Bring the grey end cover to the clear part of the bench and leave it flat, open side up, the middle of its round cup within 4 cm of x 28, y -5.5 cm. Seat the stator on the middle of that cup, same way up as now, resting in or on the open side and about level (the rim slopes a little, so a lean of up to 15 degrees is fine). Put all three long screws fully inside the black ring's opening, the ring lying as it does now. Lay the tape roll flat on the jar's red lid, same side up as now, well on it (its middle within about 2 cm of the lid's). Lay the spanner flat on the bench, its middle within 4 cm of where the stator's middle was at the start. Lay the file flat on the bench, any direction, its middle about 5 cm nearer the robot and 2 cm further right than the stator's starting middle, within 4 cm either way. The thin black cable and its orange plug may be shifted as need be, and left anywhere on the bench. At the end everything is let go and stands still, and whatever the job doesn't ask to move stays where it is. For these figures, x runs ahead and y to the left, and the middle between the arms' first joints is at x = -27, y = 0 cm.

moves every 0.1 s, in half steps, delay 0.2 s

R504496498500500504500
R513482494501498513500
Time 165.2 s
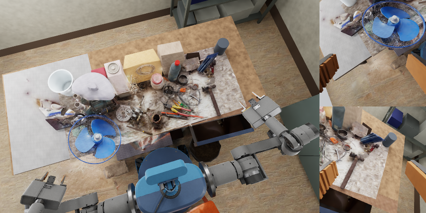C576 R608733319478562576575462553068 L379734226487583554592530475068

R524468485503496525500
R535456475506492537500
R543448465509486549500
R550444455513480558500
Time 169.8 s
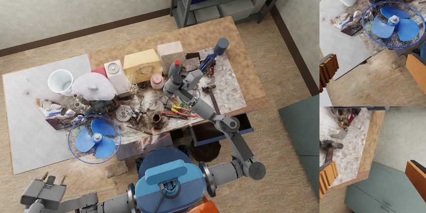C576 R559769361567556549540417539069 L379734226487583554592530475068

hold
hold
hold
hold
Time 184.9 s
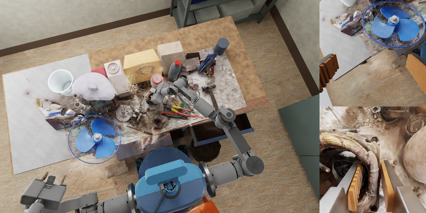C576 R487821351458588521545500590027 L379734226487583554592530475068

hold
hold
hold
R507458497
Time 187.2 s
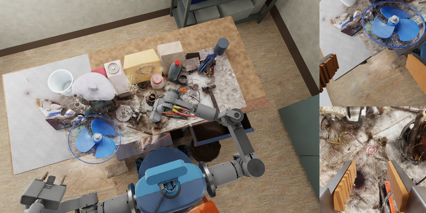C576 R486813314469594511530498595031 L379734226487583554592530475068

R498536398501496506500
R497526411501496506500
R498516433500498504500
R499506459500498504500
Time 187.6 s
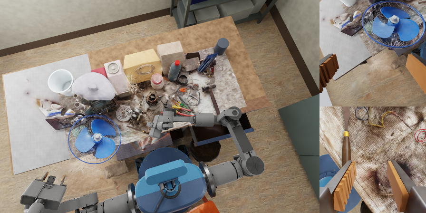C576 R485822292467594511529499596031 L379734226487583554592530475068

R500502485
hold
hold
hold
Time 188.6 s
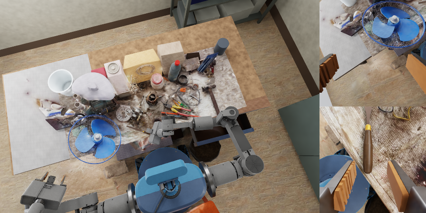C576 R483827285464593512530499595031 L379734226487583554592530475068

R490514498
R494516501
R490522502
R492520501
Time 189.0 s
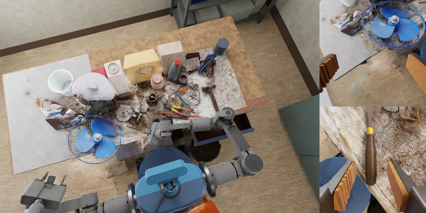C576 R480831285464593512532500595031 L379734226487583554592530475068

R496514500
R496512500
R498506501502500499469
R500500500500500500469
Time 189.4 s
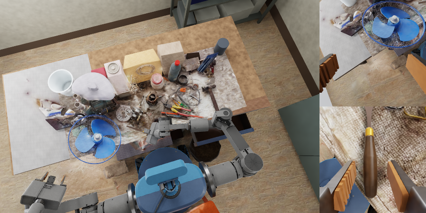C576 R479835285464593512532500595031 L379734226487583554592530475068

R499500498500500500487
R500500500500500500487
R501500502499500498487
R500488500
R499476498
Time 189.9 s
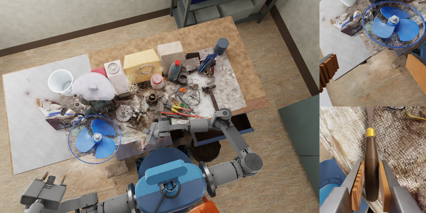C576 R479835285464593512532500595014 L379734226487583554592530475068

R519470509501484502490
R539468518501470502490
R546468523500470500490
R547468521500468500490
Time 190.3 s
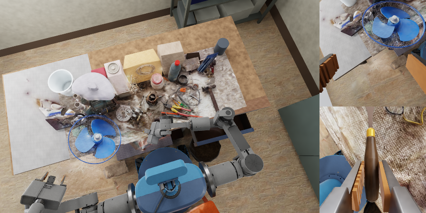C576 R483829287463593508520499598014 L379734226487583554592530475068

R526482514500484500490
R507496506
hold
hold
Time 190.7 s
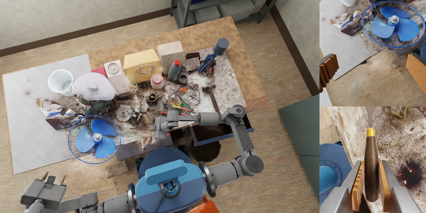C576 R489825289463593503507500600014 L379734226487583554592530475068

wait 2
R503500503500498500490
R515502509499492498490
R530504517500488496490
R541504523500484496490
R550504528499480498490
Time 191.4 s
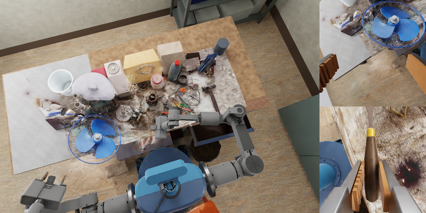C576 R491825290463593501502500600014 L379734226487583554592530475068

R557502529499478498490
R561500527499476498490
R557500525498476501490
R556498521498478501490
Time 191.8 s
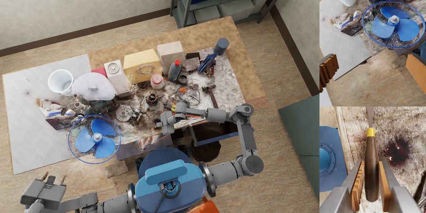C576 R502826296466594495485499599014 L379734226487583554592530475068

R552496518499482503490
R542496514499484503490
R532498512499488503490
R519498507499494503490
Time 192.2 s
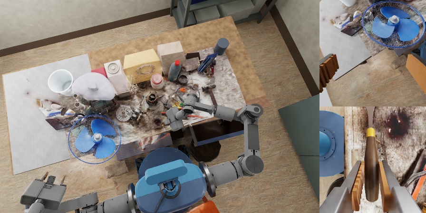C576 R513825300466593489468500595014 L379734226487583554592530475068

R508498503
R502500499
hold
hold
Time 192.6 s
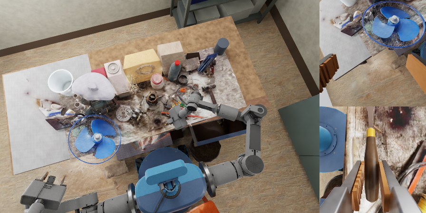C576 R517825301465593487464500593014 L379734226487583554592530475068

hold
R500512500
R500524500
R500528500
R500528500
R500528500
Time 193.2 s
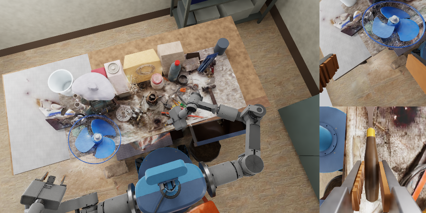C576 R517828301465593486464500593014 L379734226487583554592530475068

R500522500
R500516500
R500512500
R500506500500500500515
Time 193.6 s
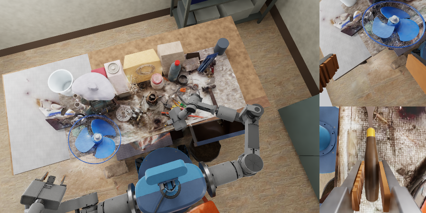C576 R517833301465593486464500593014 L379734226487583554592530475068

R500502500500500500515
R500500500500498500507
hold
hold
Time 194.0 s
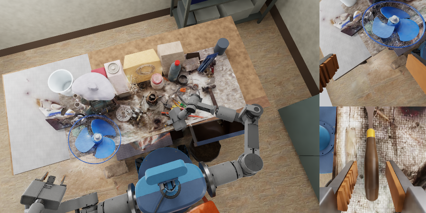C576 R517834301465593486463500593028 L379734226487583554592530475068

hold
R500482500
R500464500
R517458523499512503500
R534458546497522508500
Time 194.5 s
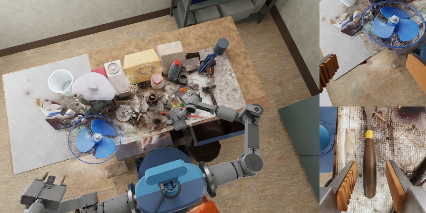C576 R517832301465593486463500593028 L379734226487583554592530475068

R540458554498526510492
R543458555500526509492
R526476532500514504500
R506494508
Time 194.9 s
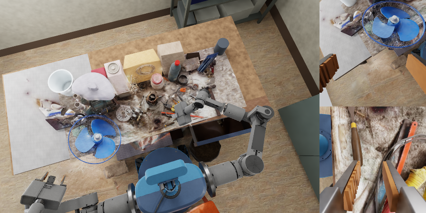C576 R525822311458590492480500598020 L379734226487583554592530475068

hold
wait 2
R506500524498510505500
R528502586494532516500
R573504660495558527500
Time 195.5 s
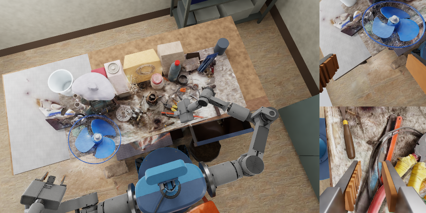C576 R526821313456590492483500599020 L379734226487583554592530475068

R631504711501578530500
R685506724507584525500
R701504688510574517500
R649502615508548507500
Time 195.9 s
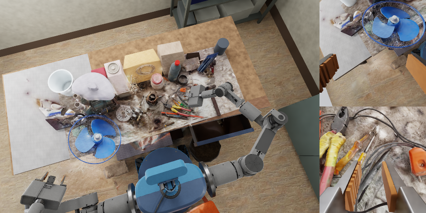C576 R546821350441579516529501596020 L379734226487583554592530475068

R562502540503518503500
R511500506
hold
hold
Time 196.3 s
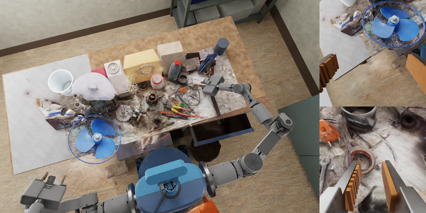C576 R570822370444574537555500584020 L379734226487583554592530475068

hold
R494510505
R489520509
R487522510
R488522512
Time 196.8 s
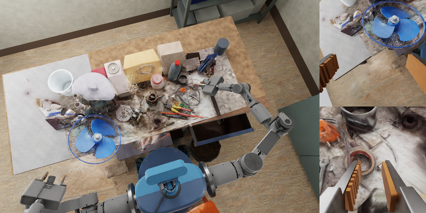C576 R570823371444574537555500584020 L379734226487583554592530475068

R488522512
R490524507
R493526503
R495528502
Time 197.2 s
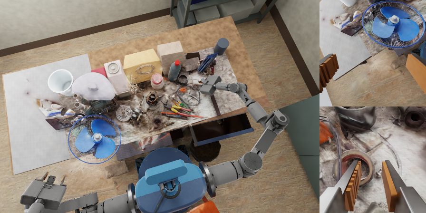C576 R567828374444574537555500584020 L379734226487583554592530475068

R496516500
R499504498500500500480
R500500500500500500480
R501502502500500500493
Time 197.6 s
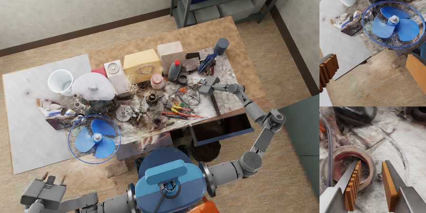C576 R566832374444574537555500584014 L379734226487583554592530475068

R500502500500500500493
R500500500500500500494
R503486501
R503472501
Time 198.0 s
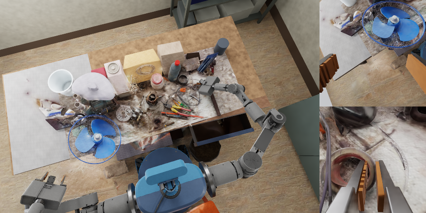C576 R566832374444574537555500584008 L379734226487583554592530475068

R508480512
R514494520
R517498523
R513498523
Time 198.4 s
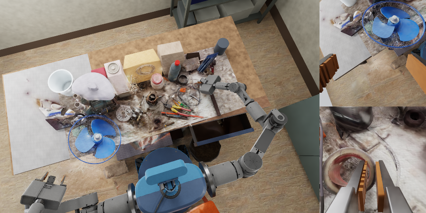C576 R568829376444574537555500584008 L379734226487583554592530475068

R510498517
R503470507
R501444502
R469440490500514500494
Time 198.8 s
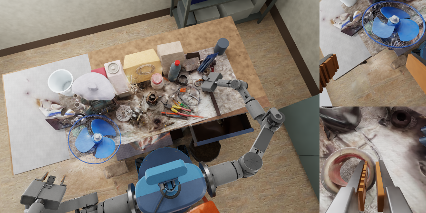C576 R570827380444574537555500584008 L379734226487583554592530475068

R437444478500526500494
R428446471503524497494
R429446475503526497494
R428446476504526498494
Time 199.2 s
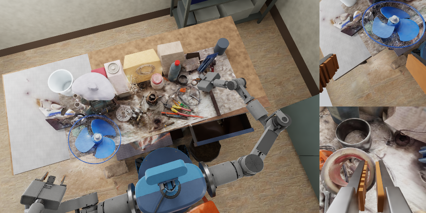C576 R561815376449575543566502575007 L379734226487583554592530475068

R425446475504524498494
R427444474503524497494
R424444473503524497494
R423446471504524498494
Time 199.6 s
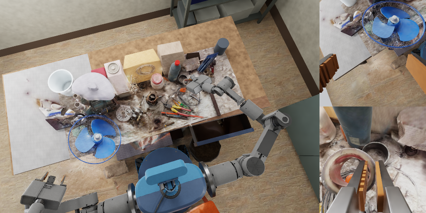C576 R546804371461575554582502558007 L379734226487583554592530475068

R423446471502526499494
R455468483502514499494
R485490496
hold
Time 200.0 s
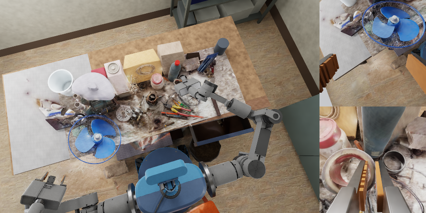C576 R531793365472574561591501542007 L379734226487583554592530475068

hold
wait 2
R497502503
R487502510
R473504519
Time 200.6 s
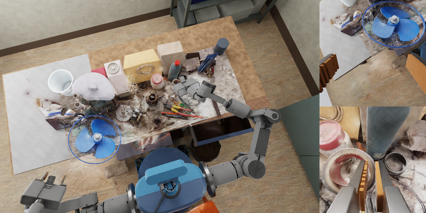C576 R530792365472574561591500541007 L379734226487583554592530475068

R461506526
R450508529497498499494
R442510531
R439510530
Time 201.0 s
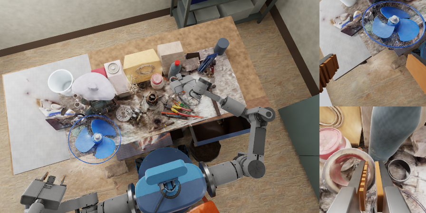C576 R523793371473575561591500541007 L379734226487583554592530475068

R436512524
R437514522
R439514516
R445514510
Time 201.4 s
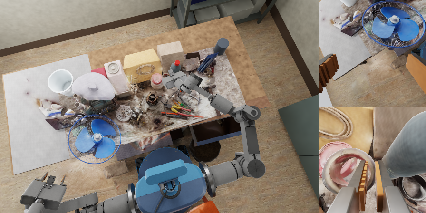C576 R512795377473575561591500541007 L379734226487583554592530475068

R451512504
R459510501
R471508500
R484504498503500501494
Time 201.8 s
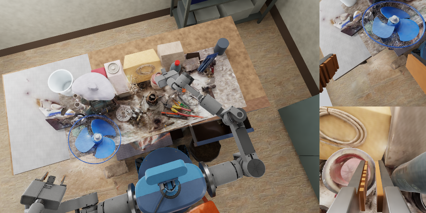C576 R501798380473575561591500541007 L379734226487583554592530475068

R493502499
hold
hold
hold
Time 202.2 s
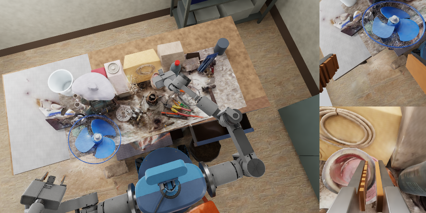C576 R498799379472574561591500542007 L379734226487583554592530475068

hold
R500512500
R500524500
R499518498
R500512500
R500510500
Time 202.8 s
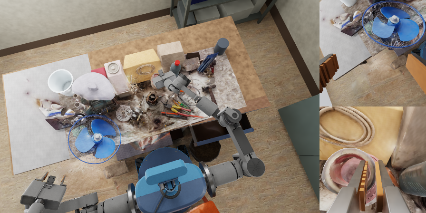C576 R498802380472574561591500542007 L379734226487583554592530475068

R499506498500500500515
R500502500500500500515
R500500500500500500505
hold
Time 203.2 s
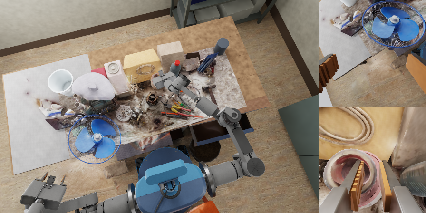C576 R498803380472574561591500541018 L379734226487583554592530475068

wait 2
R503474492
R507448486
R514444458497490497500
R517448431492478497500
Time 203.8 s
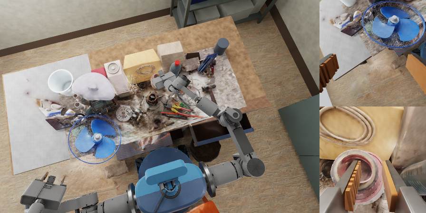C576 R498800378472574561591500542021 L379734226487583554592530475068

R520448427492476497500
R522448427493476494500
R512470459497486497500
R504492494
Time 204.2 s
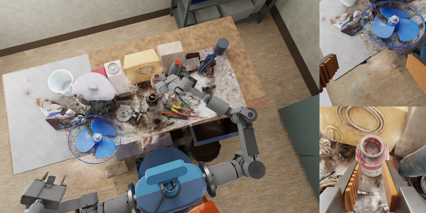C576 R501788364465578552583500556021 L379734226487583554592530475068

hold
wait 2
L500500504
L500502515499496498500
L501504530497494499500
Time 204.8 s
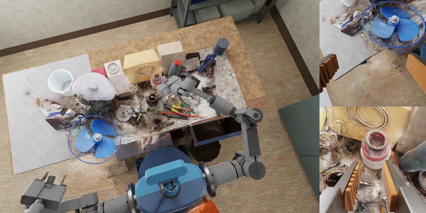C576 R502786361464579550581500558021 L379734226487584553592530475068

L502506548496492500500
L502510563495488498500
L503518575495488498500
L507530587494490501500
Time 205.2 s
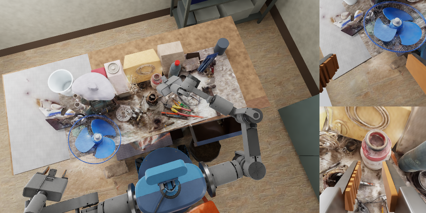C576 R502786361464579550581500558021 L380735234485585551594529480068

L511540598494492501500
L516554607494492501500
L524570610494496501500
L534586610495500502500
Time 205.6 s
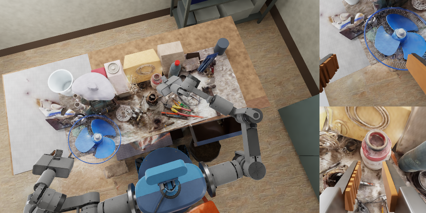C576 R502786361464579550581500558021 L382744257481587545595528487068

L547602608494504501500
L561614602495508498500
L576624591496510495500
L587630575494514492500
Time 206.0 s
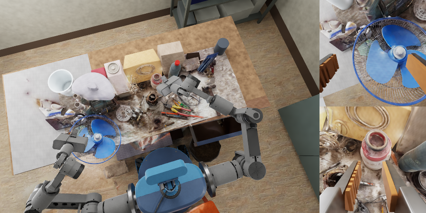C576 R502786361464579550581500558021 L391765281482589543595527485068

L599634558495516489500
L609632541496516486500
L615624525495518485500
L614612510496516482500
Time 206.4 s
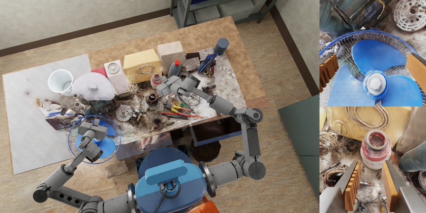C576 R502786361464579550581500558021 L413794294494591541595519474068

L608596497496514482500
L597578491495512485500
L582562487496510486500
L560542488498508490500
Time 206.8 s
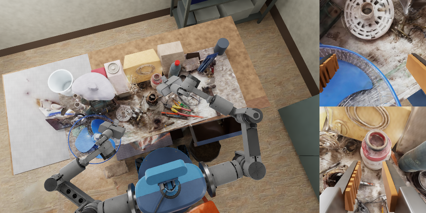C576 R502786361464579550581500558021 L433813295508592539593507464068

L534522493499504494500
L512508497
hold
hold
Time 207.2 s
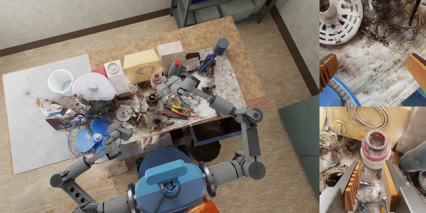C576 R502786361464579550581500558021 L444821294516591537592500460068

hold
hold
L505504502498484501487
L511506504496470502487
L514506502496470502484
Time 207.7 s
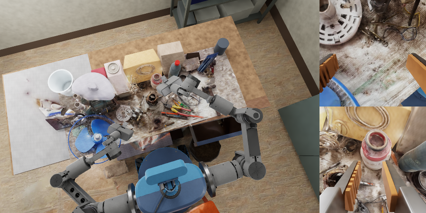C576 R502786361464579550581500558021 L444821294515591538593500463063

L513506501496468502486
L513508501496468502483
L514506502496470502486
L510504502498484501500
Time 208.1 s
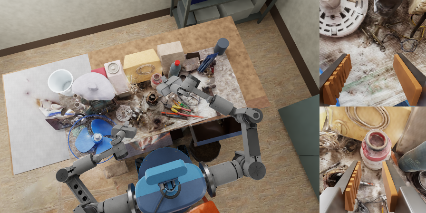C576 R502786361464579550581500558021 L447822294505593537599499488036

L509504500497486499487
L509504500497478499487
L509504500498480501500
L507504501498482501500
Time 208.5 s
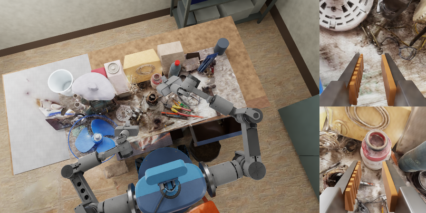C576 R502786361464579550581500558021 L449823295499593536600499505016

L507504501498482501500
L507504501497484499500
L507502501497488499500
L507502501498488501500
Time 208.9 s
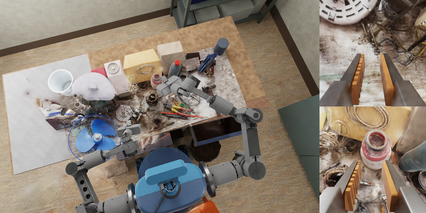C576 R502786361464579550581500558021 L451824295494594534598500520015

L506502499500488500500
L504502500500488500500
L503502501497488499500
L504502500497490499500
